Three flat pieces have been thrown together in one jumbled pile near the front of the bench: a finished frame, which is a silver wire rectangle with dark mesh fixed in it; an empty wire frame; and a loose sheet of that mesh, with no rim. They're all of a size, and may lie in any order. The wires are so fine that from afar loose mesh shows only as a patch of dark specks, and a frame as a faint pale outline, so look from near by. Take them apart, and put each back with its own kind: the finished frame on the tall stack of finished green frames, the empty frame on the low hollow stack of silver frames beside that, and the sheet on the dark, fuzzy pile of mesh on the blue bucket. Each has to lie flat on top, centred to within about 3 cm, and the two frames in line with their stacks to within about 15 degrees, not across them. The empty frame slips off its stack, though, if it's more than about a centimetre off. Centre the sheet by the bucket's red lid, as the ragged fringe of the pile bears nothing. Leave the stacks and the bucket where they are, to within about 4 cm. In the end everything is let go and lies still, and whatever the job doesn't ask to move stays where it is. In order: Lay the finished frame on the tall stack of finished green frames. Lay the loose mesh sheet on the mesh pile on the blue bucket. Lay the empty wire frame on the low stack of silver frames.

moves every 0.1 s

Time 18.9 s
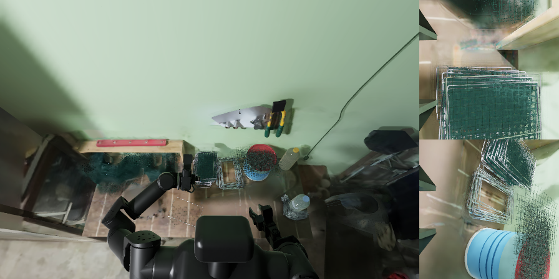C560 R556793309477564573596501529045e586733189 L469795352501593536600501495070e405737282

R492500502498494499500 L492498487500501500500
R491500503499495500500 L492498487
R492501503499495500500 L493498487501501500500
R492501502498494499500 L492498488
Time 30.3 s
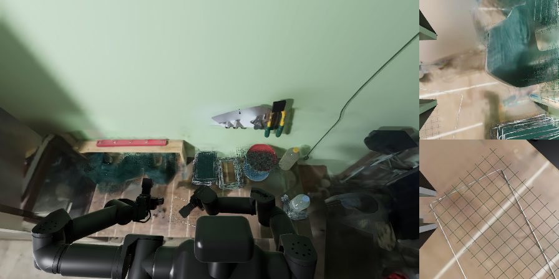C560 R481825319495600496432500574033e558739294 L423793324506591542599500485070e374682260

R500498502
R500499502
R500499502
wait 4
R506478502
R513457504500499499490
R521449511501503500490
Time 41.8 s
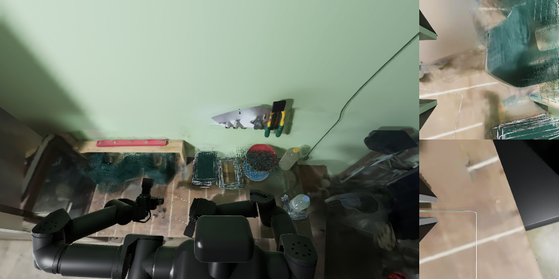C560 R479825304500600501407499536018e559739293 L423793324506591542599500485070e374682260

R498503498
hold
hold
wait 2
R499508499
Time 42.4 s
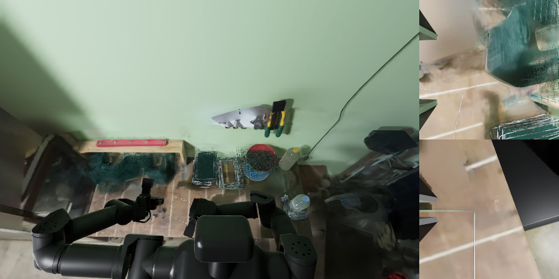C560 R479826304499600501407499536018e559740292 L423793324506591542599500485070e374682260

R498515499
R499516498
R500512498
R500508499
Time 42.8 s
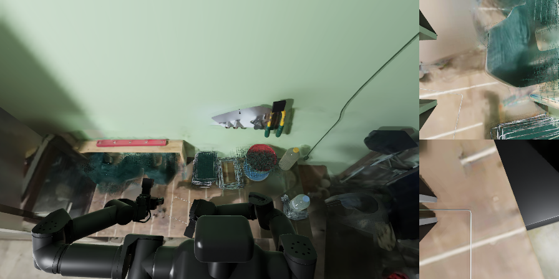C560 R479832304499600501407499536018e557742291 L423793324506591542599500485070e374682260

R500505499e498506492
R499503498e499507492
R500503498
R501502500499500499482
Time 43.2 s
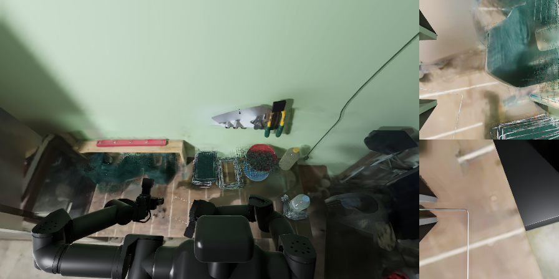C560 R479833304499600500407499536014e557743289 L423793324506591542599500485070e374682260

R501501500500500499482
R499499500500500500490
hold
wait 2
R500496500
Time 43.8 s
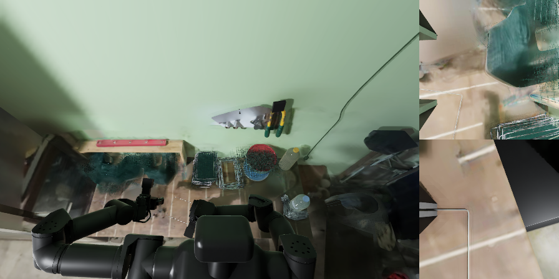C560 R479833304500600500407500536003e557743289 L423793324506591542599500485070e374682260

R500492500
R501480501
R501471502
R499480503e507500500
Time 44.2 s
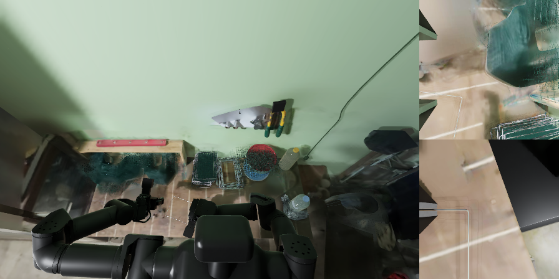C560 R479825304500600500406500535003e559742290 L423793324506591542599500485070e374682260

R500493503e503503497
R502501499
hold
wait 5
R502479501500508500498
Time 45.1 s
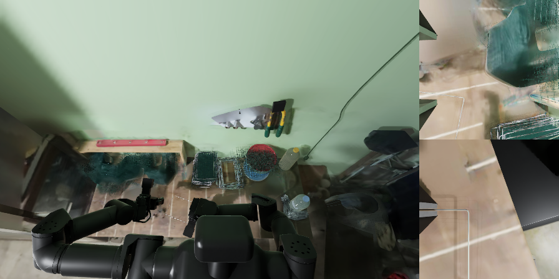C560 R480823304500600500407500538003e561743290 L423793324506591542599500485070e374682260

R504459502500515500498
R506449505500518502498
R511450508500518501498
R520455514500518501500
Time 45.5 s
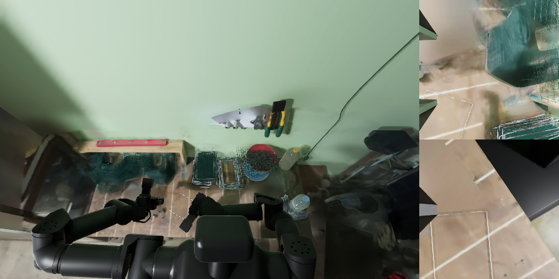C560 R484804306501600500420501560000e566742291 L423793324506591542599500485070e374682260

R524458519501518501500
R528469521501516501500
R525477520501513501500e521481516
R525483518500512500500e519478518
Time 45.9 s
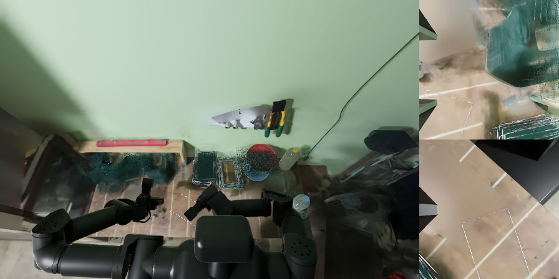C560 R495793313499600499435500576000e575737293 L423793324506591542599500485070e374682260

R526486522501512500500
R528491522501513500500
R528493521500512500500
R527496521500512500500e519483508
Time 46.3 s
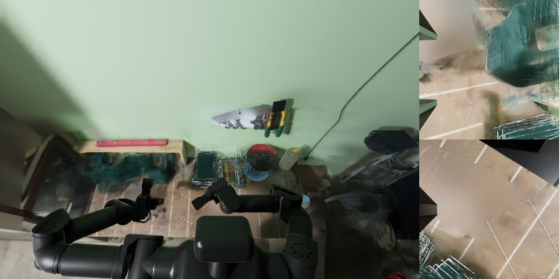C560 R506789321499600499449500586000e583733295 L423793324506591542599500485070e374682260

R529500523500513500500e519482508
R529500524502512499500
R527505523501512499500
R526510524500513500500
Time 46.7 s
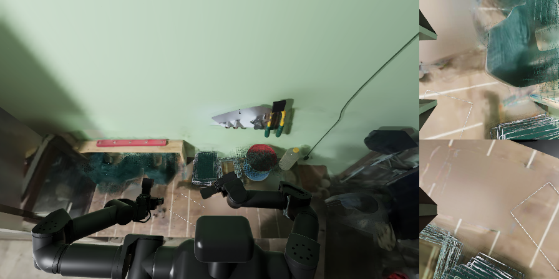C560 R517791330500600501464499593000e589729296 L423793324506591542599500485070e374682260

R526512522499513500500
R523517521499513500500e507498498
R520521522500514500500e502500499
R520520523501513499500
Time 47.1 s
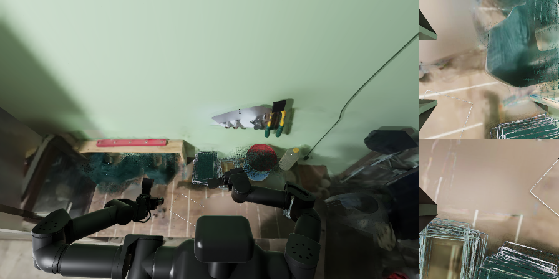C560 R527797338500600501482499598000e591730294 L423793324506591542599500485070e374682260

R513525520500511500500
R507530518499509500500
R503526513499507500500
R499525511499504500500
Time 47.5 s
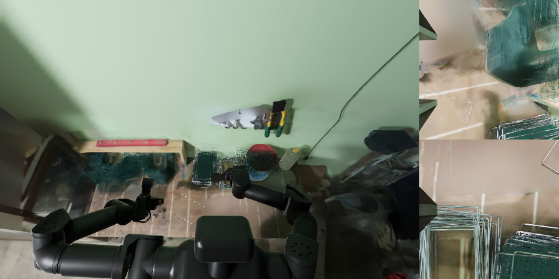C560 R530808345500600501493499600000e588733292 L423793324506591542599500485070e374682260

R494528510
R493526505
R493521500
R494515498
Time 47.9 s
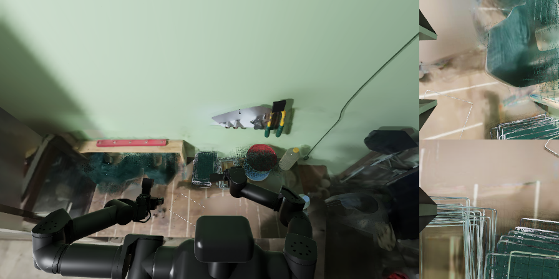C560 R528817347500600500494500600000e582737292 L423793324506591542599500485070e374682260

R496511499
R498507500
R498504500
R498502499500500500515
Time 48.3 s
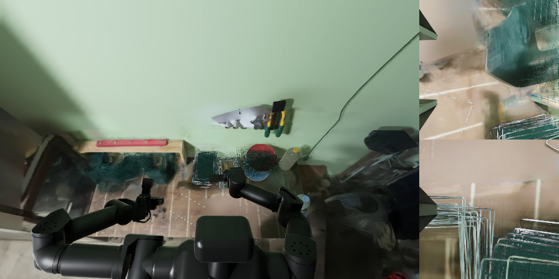C560 R527819347500600500494500600001e581737292 L423793324506591542599500485070e374682260

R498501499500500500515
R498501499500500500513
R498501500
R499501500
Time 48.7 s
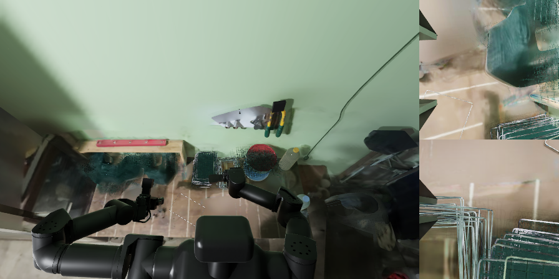C560 R527819347500600500494500600015e580738292 L423793324506591542599500485070e374682260

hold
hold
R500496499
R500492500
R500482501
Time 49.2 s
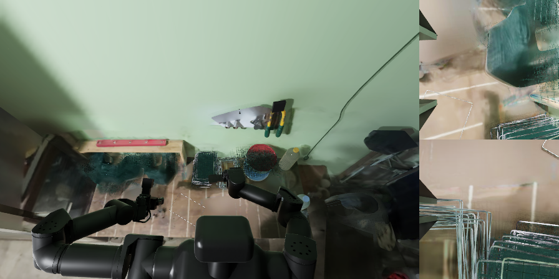C560 R527817346500600499494501600015e581737292 L423793324506591542599500485070e374682260

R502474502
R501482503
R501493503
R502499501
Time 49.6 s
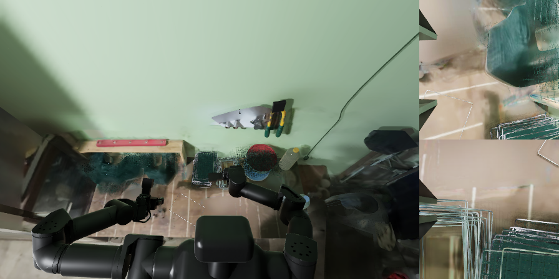C560 R527812347500600500494500600015e583735293 L423793324506591542599500485070e374682260

R502499501
R502499501
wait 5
R495498486500493500500
R491497472500486500500
R491498474500487500500
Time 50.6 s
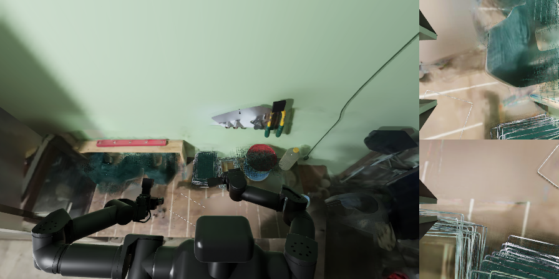C560 R525811341500600500483500599015e585735292 L423793324506591542599500485070e374682260

R487501477500488500500
R480503474500485500500
R481504476499487500500
R478505478499487501500
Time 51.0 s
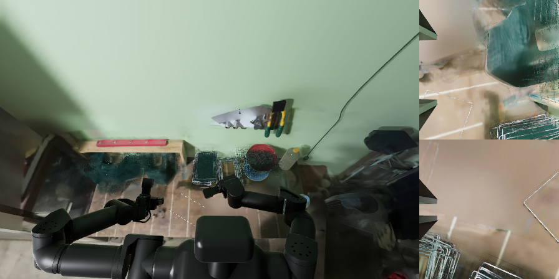C560 R518812332500600500466500594015e585735292 L423793324506591542599500485070e374682260

R475506479500485501500
R477505480500487500500
R477506481500487500500
R473508480500484500500
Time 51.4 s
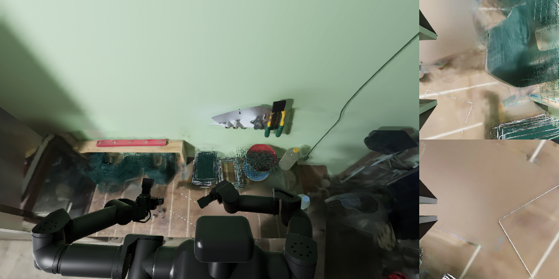C560 R509815324500600500448500585015e581736293 L423793324506591542599500485070e374682260

R477508483500487500500
R477508484500487500500
R473510483501485500500
R476508484500487500500
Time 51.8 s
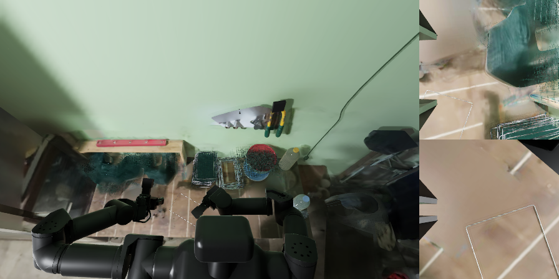C560 R499818318500600500432500574015e575737294 L423793324506591542599500485070e374682260

R478509485500488500500
R478510487500487500500
R477509486500488500500
R486506492500493500500e489505496
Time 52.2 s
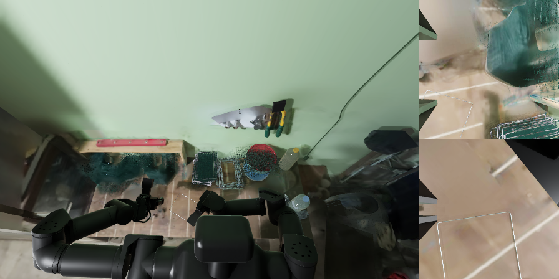C560 R491821313500600500421500562015e568738294 L423793324506591542599500485070e374682260

R489506494500494501500e492506494
R490508492499494501500
R489507493500494500500
R491507494500495500500
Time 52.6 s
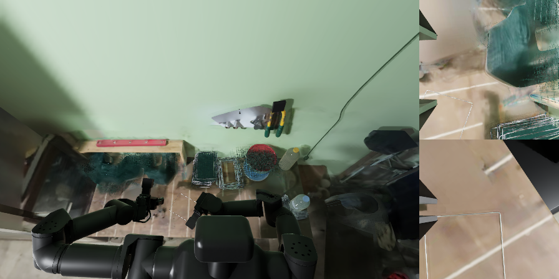C560 R487824311500600500417500555015e565739293 L423793324506591542599500485070e374682260

R492505495500496500500
R494505496500497500500
R493504495500497500500
R494504496500497500500
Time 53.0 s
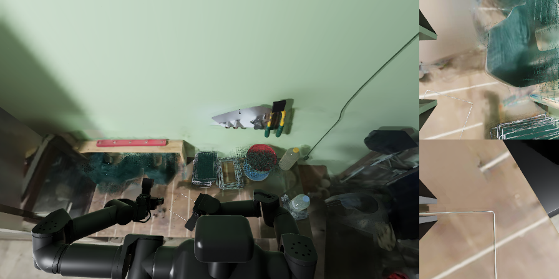C560 R485826310500600501414500552015e563740293 L423793324506591542599500485070e374682260

R493504495499496501500e496506494
R495503497e498506493
R498502497
hold
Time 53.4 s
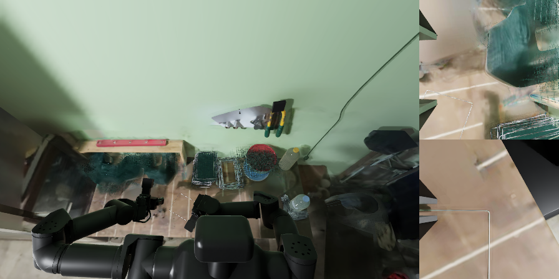C560 R484826309500600500413500549015e562741292 L423793324506591542599500485070e374682260

hold
hold
R497506496
R496510493
R495511491
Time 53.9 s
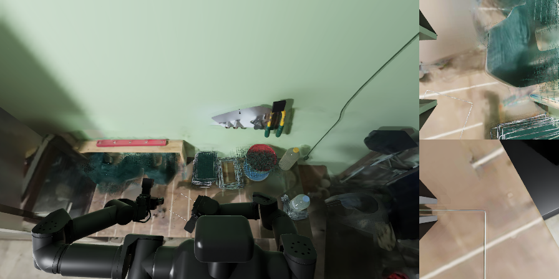C560 R483829308500600500413500549015e561742291 L423793324506591542599500485070e374682260

R496509492
R497505496
R498505498
R499506500e498506493
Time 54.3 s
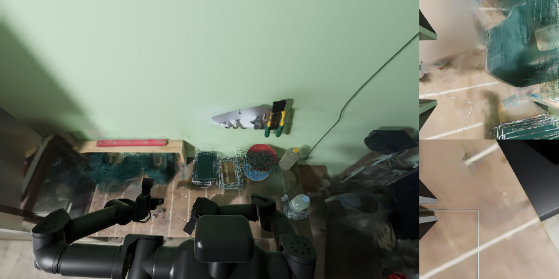C560 R482831307500600500413499549015e560743289 L423793324506591542599500485070e374682260

R499507499e498507492
R499506498
R499505499
R498503499
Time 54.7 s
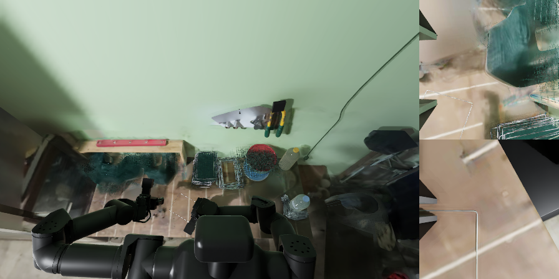C560 R482833307500600500413500549015e559744287 L423793324506591542599500485070e374682260

R499502499
R499502499
R499503499
R500503499500501500485
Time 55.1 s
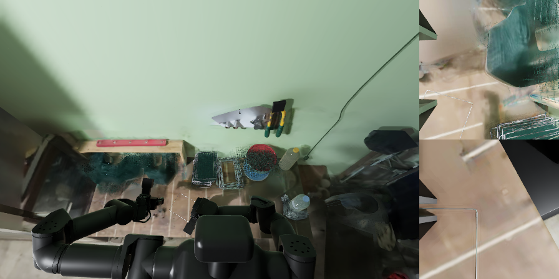C560 R482833307499600500413499549011e559744287 L423793324506591542599500485070e374682260

R501503498500501500485
R502503497500500499492
R502503497
R502503497
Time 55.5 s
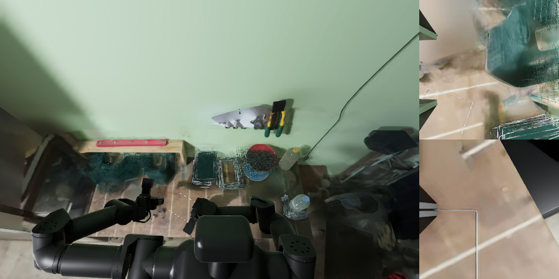C560 R481833307499600501413499549003e559745287 L423793324506591542599500485070e374682260

R503503497
R503503497
R502503497
R502503497
R503503497
R503503497
R502503497
R502503497
R503503497
R503503497
R502503497
R502503497
R503503497
R503503497
R502500497
R502497497
R502491499
R501487501
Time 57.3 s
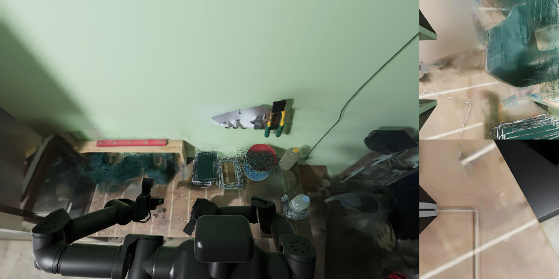C560 R482831306500600500413500549003e560744288 L423793324506591542599500485070e374682260

R500482502
R499479501
R498486502
R499495502e502502497
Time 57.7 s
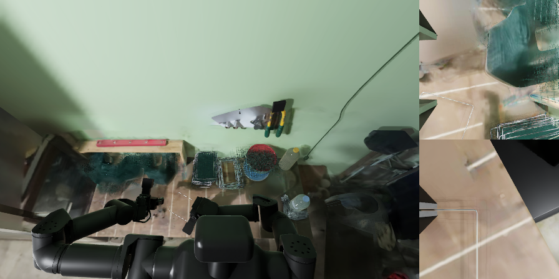C560 R482825306500600501413500549003e561743289 L423793324506591542599500485070e374682260

Re501503496
hold
hold
hold
R501493499499502500498
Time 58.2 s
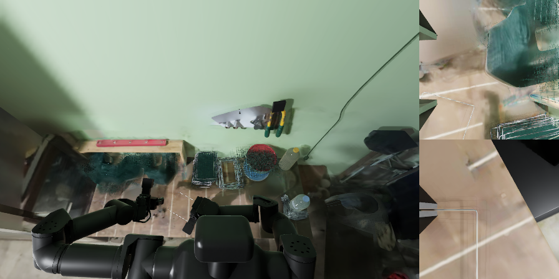C560 R482825306500600500413500550003e562744288 L423793324506591542599500485070e374682260

R501486498499504500498
R500478498500506501498
R500475499501507501498
R502468499501509501498
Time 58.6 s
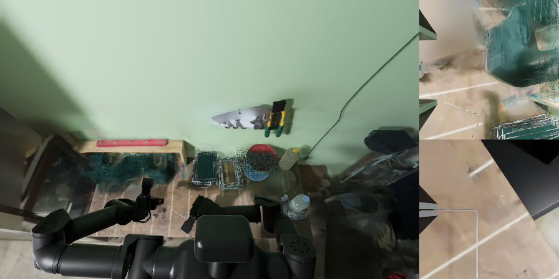C560 R483817305500600500418500558003e564744288 L423793324506591542599500485070e374682260

R504462499500510500498
R508457502500512501498
R511455506501513501498
R518457510501513501498
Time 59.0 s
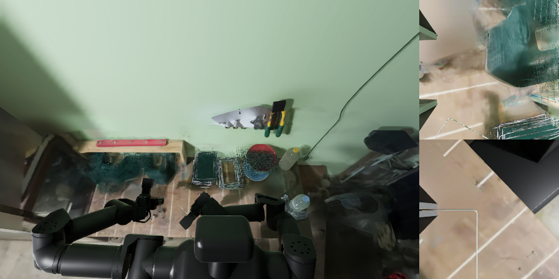C560 R488800306501600499430501571003e568741291 L423793324506591542599500485070e374682260

R521458513501513501498
R527465519501513501498e521475522
R529469522501513501498e524471523
R532477525502512500498
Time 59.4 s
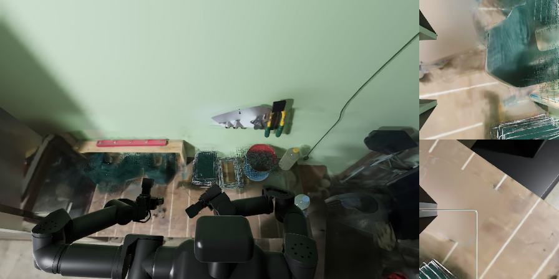C560 R499787313500600500445500583003e577733297 L423793324506591542599500485070e374682260

R529485522501510500498
R524491518500509500498e519483508
R523495520500509500498e519482508
R526498524501509500498
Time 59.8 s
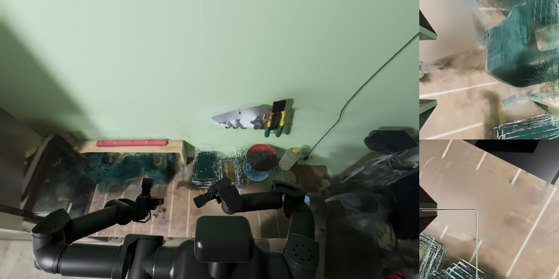C560 R510784320500600499456501590003e585728298 L423793324506591542599500485070e374682260

R524500522501509500498
R523505521501509500498
R523510522500510500498e515492499
R522511520500509500498e513491500
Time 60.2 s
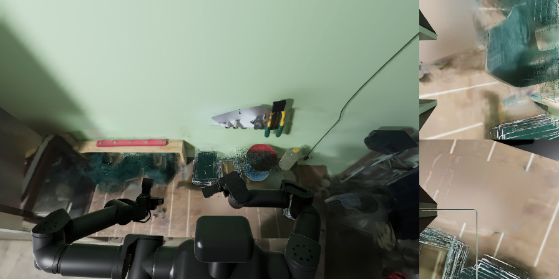C560 R520787328500600500468500595003e591727297 L423793324506591542599500485070e374682260

R520511523501509500498
R519517522500510500498
R517518519500509500498
R514521517500509500498
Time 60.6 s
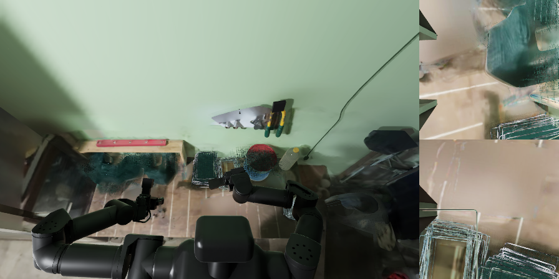C560 R527793337500600501481499598003e593727295 L423793324506591542599500485070e374682260

R513526519500510500498
R510524516499509500498
R505526514499507500498
R502530515500505501498
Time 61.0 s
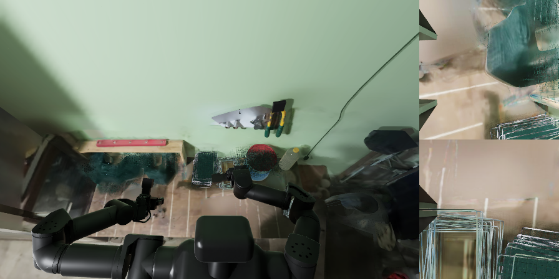C560 R531804344500600501492499600003e590731293 L423793324506591542599500485070e374682260

R501523509499503501498
R499521507
R496523509
R495524504
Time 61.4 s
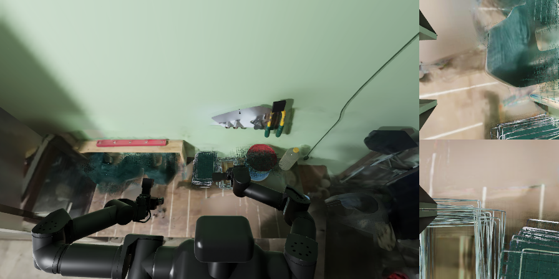C560 R531813347500600500494500600003e586735292 L423793324506591542599500485070e374682260

R494520500
R494514499
R495511499
R497507499
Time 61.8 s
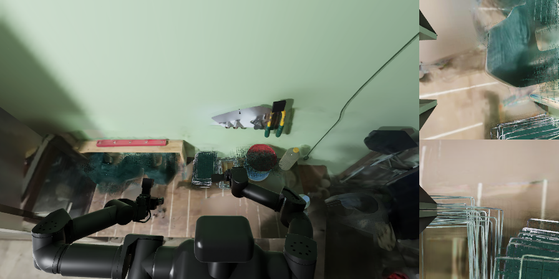C560 R530819347500600500494500600003e583737291 L423793324506591542599500485070e374682260

R497505499
R498502500500500500514
R498500500500500500513
R498500499500500500511
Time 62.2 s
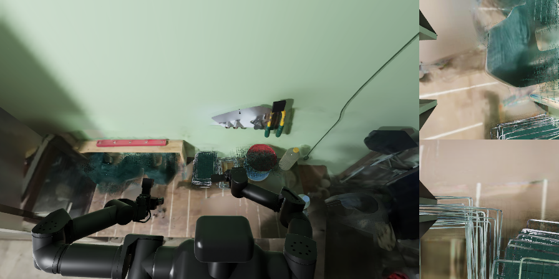C560 R530820347500600500494500600013e583737291 L423793324506591542599500485070e374682260

hold
R498500499
hold
hold
R499496500
